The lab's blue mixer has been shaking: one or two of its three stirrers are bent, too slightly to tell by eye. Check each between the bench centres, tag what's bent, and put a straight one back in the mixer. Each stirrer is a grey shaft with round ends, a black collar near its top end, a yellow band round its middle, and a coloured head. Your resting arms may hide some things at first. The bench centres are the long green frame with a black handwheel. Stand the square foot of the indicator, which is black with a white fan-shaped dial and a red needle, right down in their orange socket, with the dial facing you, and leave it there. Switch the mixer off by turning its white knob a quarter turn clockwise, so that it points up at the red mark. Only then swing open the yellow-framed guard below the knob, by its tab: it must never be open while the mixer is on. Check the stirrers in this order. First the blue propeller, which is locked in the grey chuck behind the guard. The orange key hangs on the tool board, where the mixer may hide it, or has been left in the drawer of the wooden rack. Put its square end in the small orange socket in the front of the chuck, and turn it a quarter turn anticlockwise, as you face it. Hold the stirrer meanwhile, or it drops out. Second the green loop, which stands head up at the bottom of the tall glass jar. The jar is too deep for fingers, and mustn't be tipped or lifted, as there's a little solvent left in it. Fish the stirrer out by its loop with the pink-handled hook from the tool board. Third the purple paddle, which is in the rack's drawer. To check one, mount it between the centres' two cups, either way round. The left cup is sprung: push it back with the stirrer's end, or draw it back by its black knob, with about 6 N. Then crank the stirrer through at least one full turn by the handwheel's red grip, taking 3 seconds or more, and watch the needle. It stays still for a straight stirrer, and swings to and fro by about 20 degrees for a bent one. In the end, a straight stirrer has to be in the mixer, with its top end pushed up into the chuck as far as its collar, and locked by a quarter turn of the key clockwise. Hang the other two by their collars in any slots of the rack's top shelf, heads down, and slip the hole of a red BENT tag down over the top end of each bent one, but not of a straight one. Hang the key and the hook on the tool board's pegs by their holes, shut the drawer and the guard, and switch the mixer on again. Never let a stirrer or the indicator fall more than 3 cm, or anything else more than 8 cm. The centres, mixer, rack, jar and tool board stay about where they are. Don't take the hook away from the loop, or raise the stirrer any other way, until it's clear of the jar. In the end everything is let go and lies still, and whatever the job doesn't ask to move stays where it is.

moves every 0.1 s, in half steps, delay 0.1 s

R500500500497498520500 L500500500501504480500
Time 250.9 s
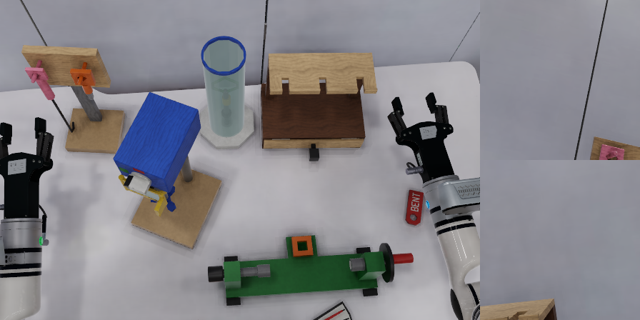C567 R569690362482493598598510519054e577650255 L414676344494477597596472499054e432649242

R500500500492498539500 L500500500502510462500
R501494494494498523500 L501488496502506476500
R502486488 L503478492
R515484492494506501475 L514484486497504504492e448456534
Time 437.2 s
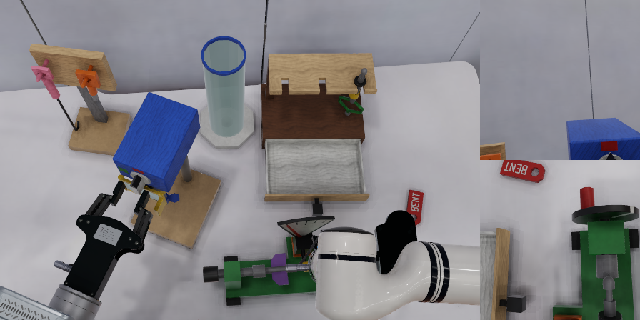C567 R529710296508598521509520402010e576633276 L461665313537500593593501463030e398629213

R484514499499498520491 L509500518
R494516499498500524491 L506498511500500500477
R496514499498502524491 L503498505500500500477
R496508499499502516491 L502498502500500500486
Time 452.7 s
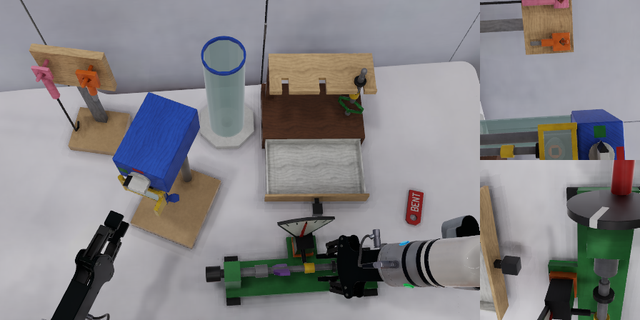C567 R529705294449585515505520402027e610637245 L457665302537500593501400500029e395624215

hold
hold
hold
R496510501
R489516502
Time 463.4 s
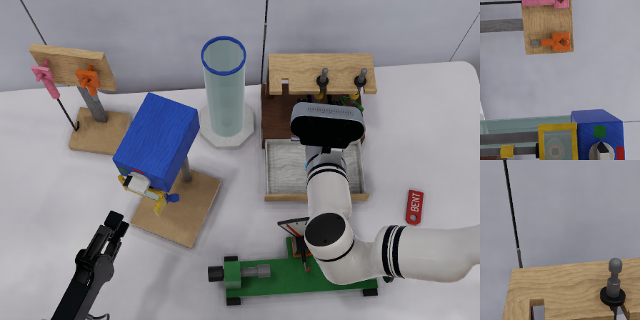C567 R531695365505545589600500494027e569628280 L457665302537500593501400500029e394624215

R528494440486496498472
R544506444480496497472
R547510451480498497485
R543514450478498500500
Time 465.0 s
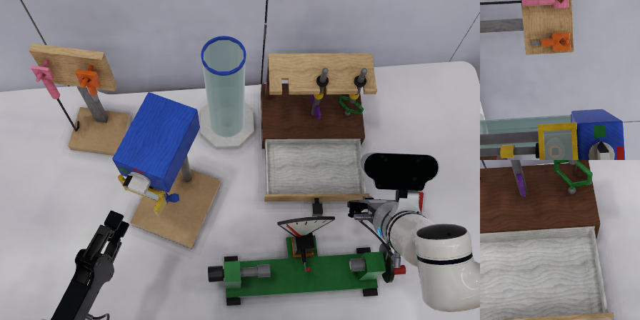C567 R551714324499587549600502500000e597615277 L457665302537500593501400500029e394624215

R482560521488500498500
R485544516492500499500
R485518532
R491508555
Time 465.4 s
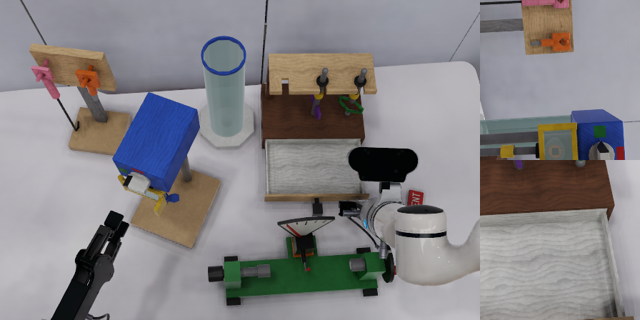C567 R550724327500591542600500500000e591619279 L457665302537500593501400500029e394624215

R496500572
R495498570
R493496543
R492496537
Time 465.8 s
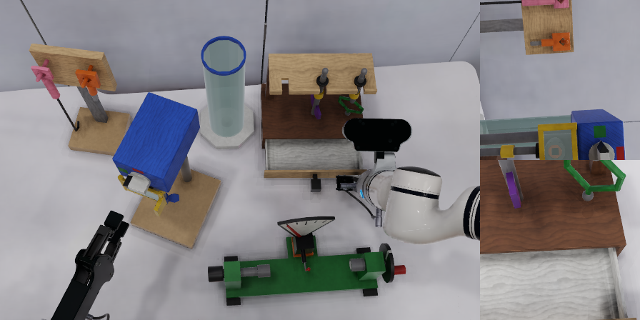C567 R550725339500591542600499500000e585618282 L457665302537500593501400500029e394624215

R493498541
R495496544
R493496527
R492498523
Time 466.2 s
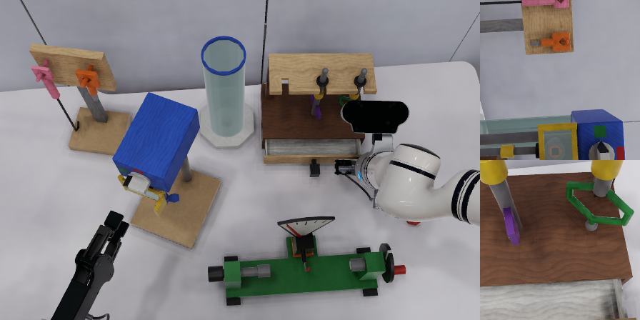C567 R550725346500591542600499500000e581619283 L457665302537500593501400500029e394624215

R494498523
R494496521
R495496519
R495496519
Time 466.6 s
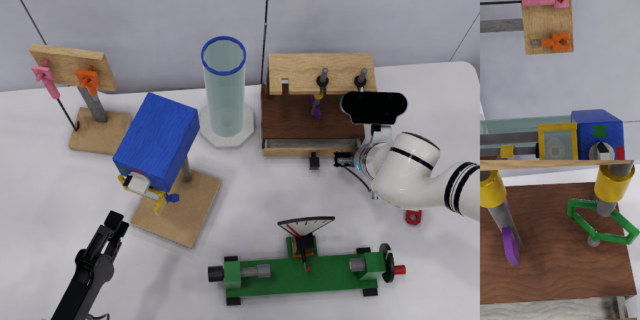C567 R550725350500591542600500500000e579619283 L457665302537500593501400500029e394624215

R493496517
R493498515
R493498515
R494496511
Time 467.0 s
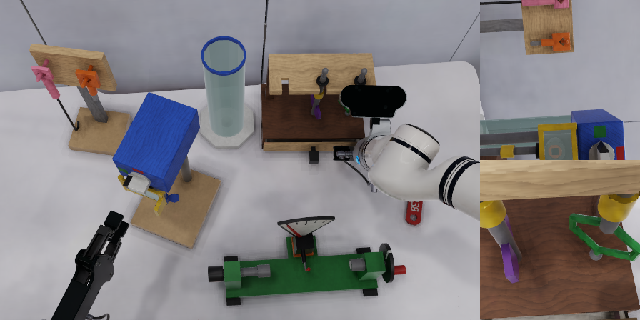C567 R550725353500591542600500500000e577620283 L457665302537500593501400500029e394624215

R495496507
R495496505
R495496503
R495496503
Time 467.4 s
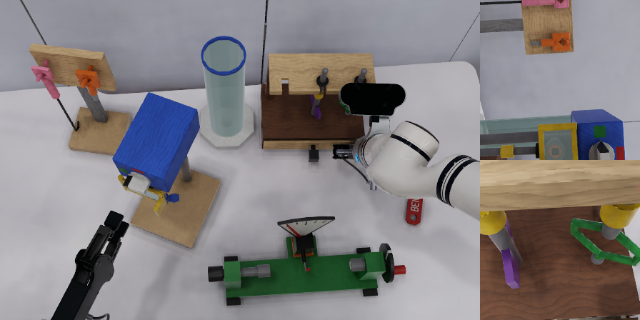C567 R549725353500591542600500500000e576620283 L457665302537500593501400500029e394624215

R495498503
R497498504
hold
hold
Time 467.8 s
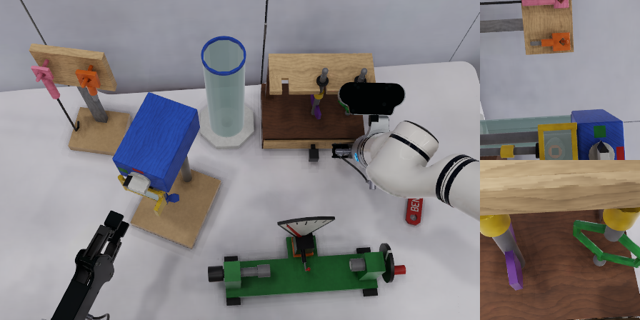C567 R549725354500591542600500500000e576620284 L457665302537500593501400500029e394624215

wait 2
R502474486
R505450470
R535460459503504496540
R556480453507512495540
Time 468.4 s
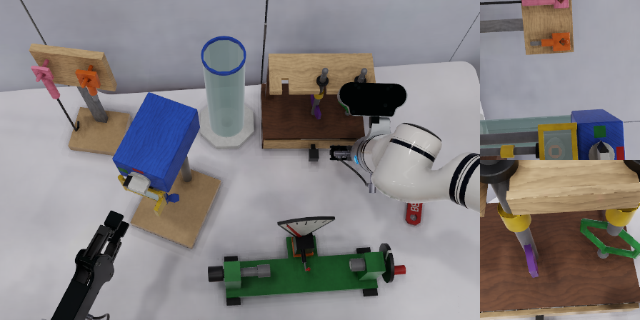C567 R548719349499590543600502499005e581616284 L457665302537500593501400500029e394624215

R564494444507512495534
R540498466505504497514
R542500466503506496500
R548498453506512499500
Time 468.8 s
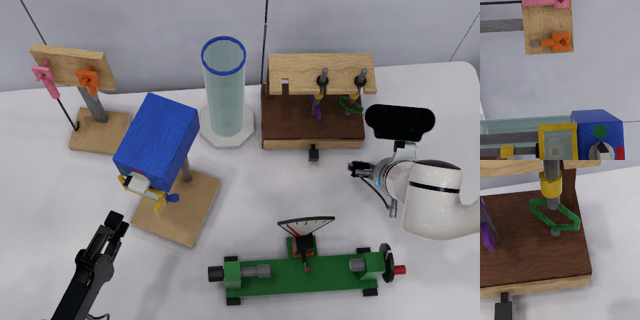C567 R556717341503588547600500493043e592613281 L457665302537500593501400500029e394624215

R558500441507512497500
R543502460503506496500
R538502464503506496500
R539498462506510499500
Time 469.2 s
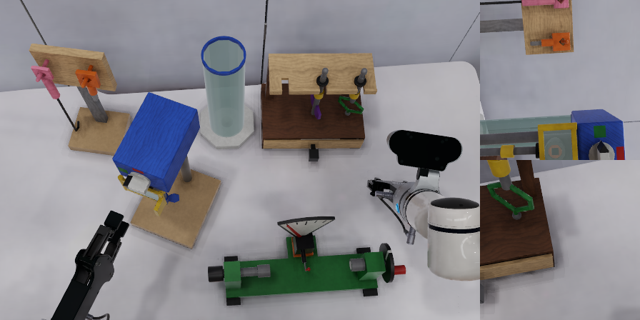C567 R564716333507586550599500486043e599615276 L457665302537500593501400500029e394624215

R542502456504510499500
R536502463502506498500
R529500470500506498500
R521500481
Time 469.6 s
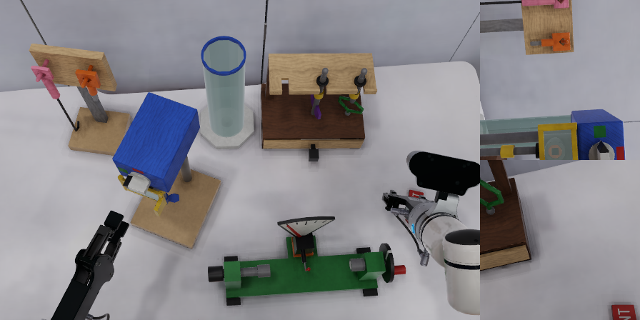C567 R570716326510584553598501481043e605616272 L457665302537500593501400500029e394624215

R517502485502504498500
R515502484
R515504480
R513502484500502500500
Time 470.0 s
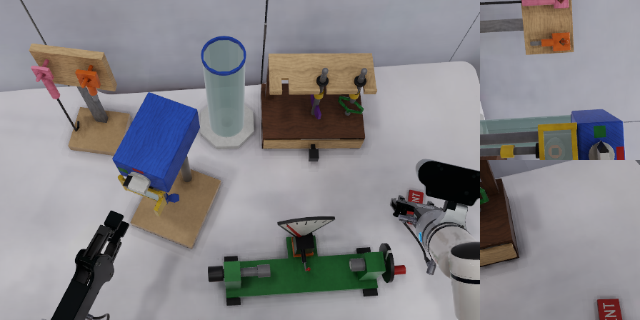C567 R573715323511584554598501479043e606617270 L457665302537500593501400500029e394624215

R517500485500504498500
R515500482
R512502488500502498500
R510502491
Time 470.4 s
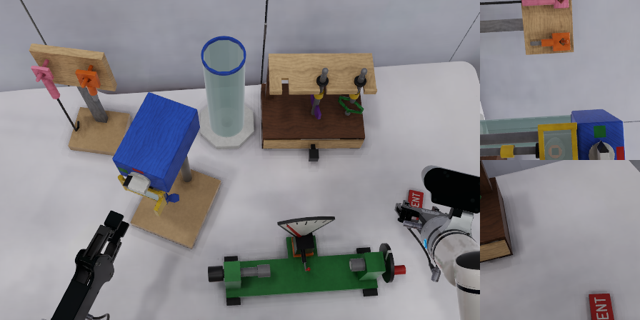C567 R575715321512583554597500477043e608617268 L457665302537500593501400500029e394624215

R505502495
R501504494
R501502494
R503502494
R503502496
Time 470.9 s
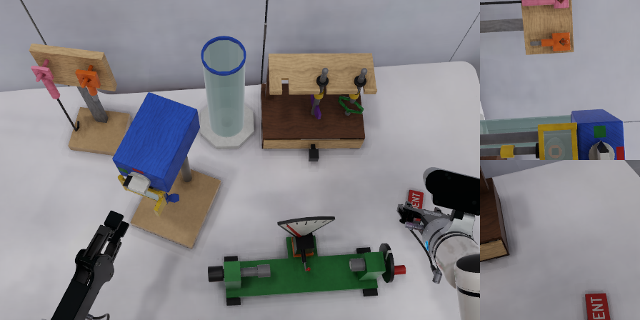C567 R575715321513583554597500477043e608618268 L457665302537500593501400500029e394624215

hold
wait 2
R501508504
R502516511
R507534521
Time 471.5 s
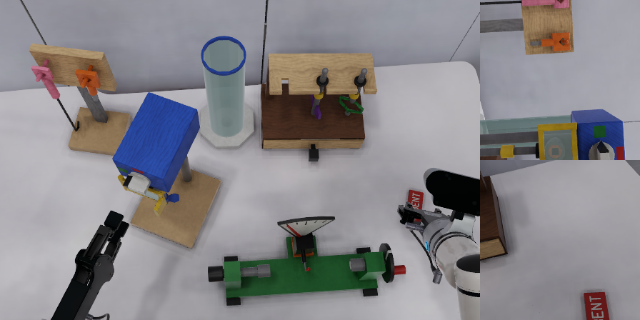C567 R576716321513583554597500477043e608618268 L457665302537500593501400500029e394624215

R507548530
R506548527
R502544525
R499530516
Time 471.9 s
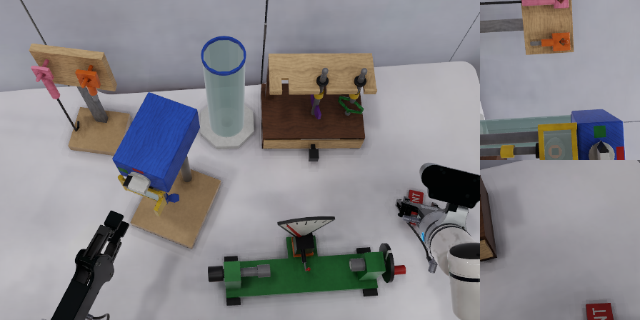C567 R578725327514583554597500476043e605622268 L457665302537500593501400500029e394624215

R499516508
R497506504500500502469
R500502502500500500469
R500500500500500500480
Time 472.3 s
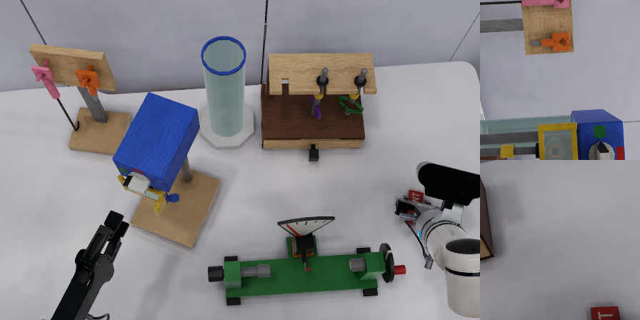C567 R578728328513583554597500476029e604624268 L457665302537500593501400500029e394624215

R502498502500500500487
R502500502500500500487
R500500502500500500487
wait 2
R500484500
R500470500
R496452522
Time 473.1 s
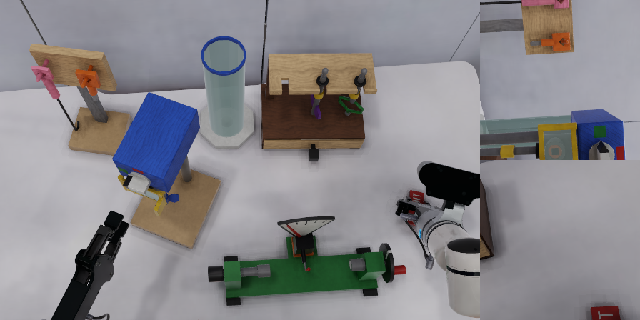C567 R578727328513584553597500476025e604623269 L457665302537500593501400500029e394624215

R493444541
R476424557
R464410557502498498490
R455402562
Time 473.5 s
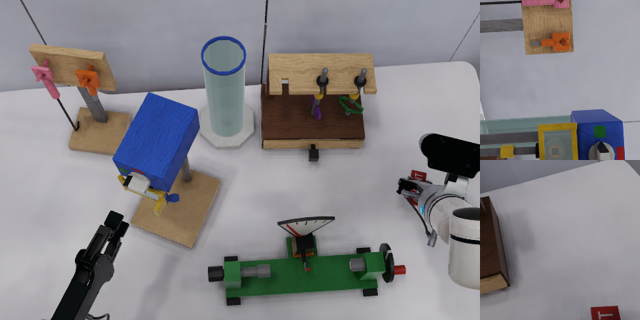C567 R575714335513584553597500476025e603614274 L457665302537500593501400500029e394624215

R458402560502496500490
R458402560e470428534
R462402561e467432531
R459400562
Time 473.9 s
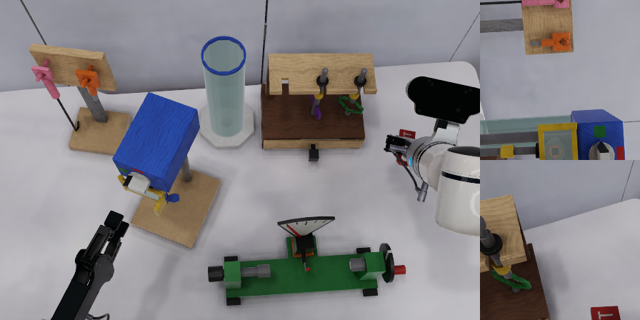C567 R566696346512584553598500478025e598602281 L457665302537500593501400500029e394624215

R458402560502498500490
R458404558
R456404558
R461440554502498500490
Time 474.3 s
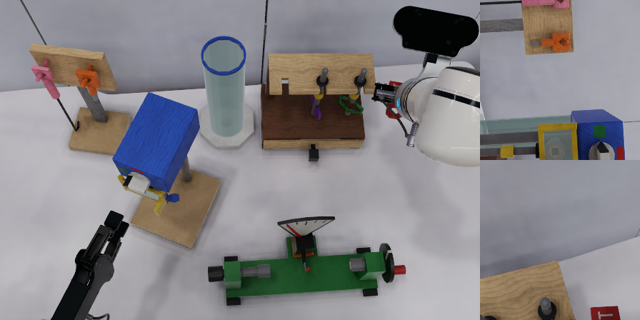C567 R558676358512583554598500479025e590593285 L457665302537500593501400500029e394624215

R466476547
R472498534
R473496528
R478496521
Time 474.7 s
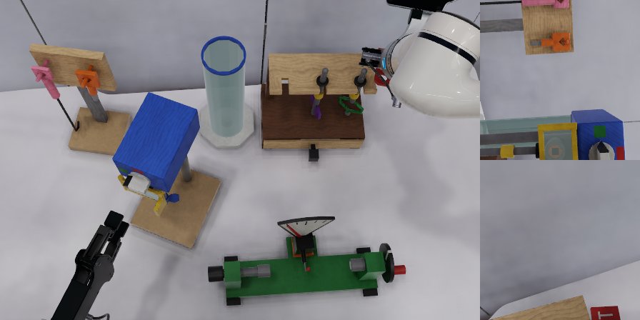C567 R553671367512583554598499480025e582591288 L457665302537500593501400500029e394624215

R481500517
R485504516
R486504512
R488504512
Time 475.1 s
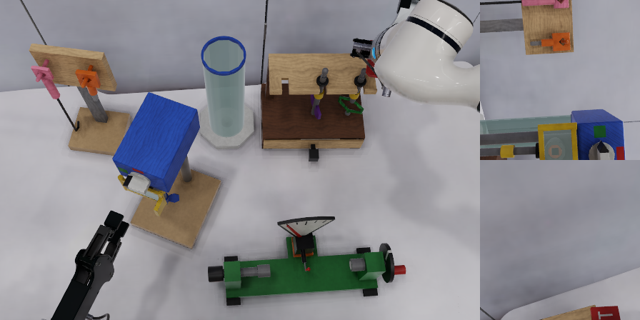C567 R551671371512583554598499480025e577592289 L457665302537500593501400500029e394624215

R488504512
R488504512
R488502510
R491500505
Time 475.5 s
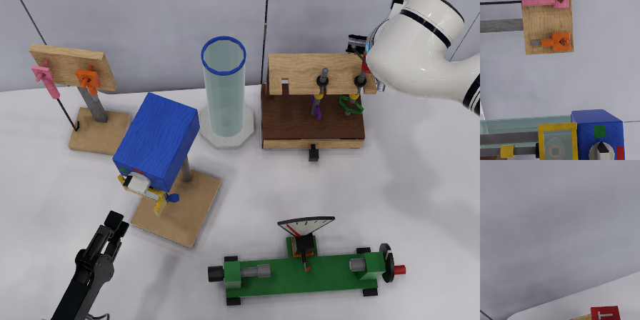C567 R549672373511583554598499480025e574594289 L457665302537500593501400500029e394624215

R494498501
R496498501
hold
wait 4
R498504498
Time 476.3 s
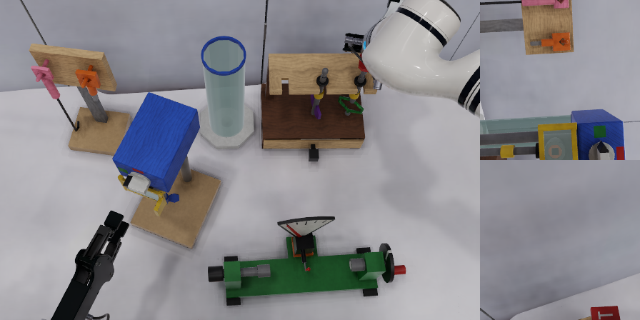C567 R548672374511583554598500480025e573594289 L457665302537500593501400500029e394624215

R498508498504500501490
R498516498
R505522497502502498490
R505526497
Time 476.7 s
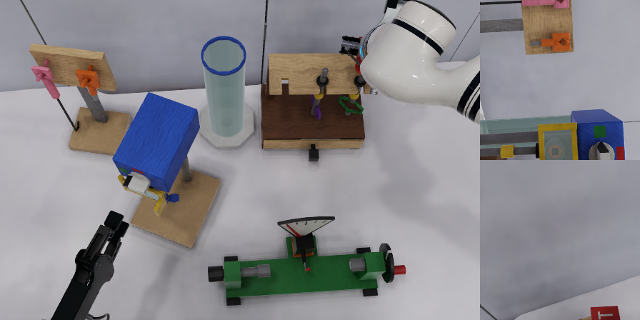C567 R547674374511582556598501480025e573595289 L457665302537500593501400500029e394624215

R501528496
R502522498
R504516499
R504516499
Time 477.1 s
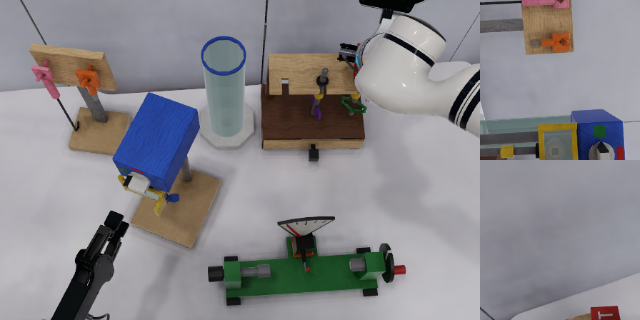C567 R547678374511582557598501480025e573597289 L457665302537500593501400500029e394624215

R504518499
R506516499
R504514499
R505516497
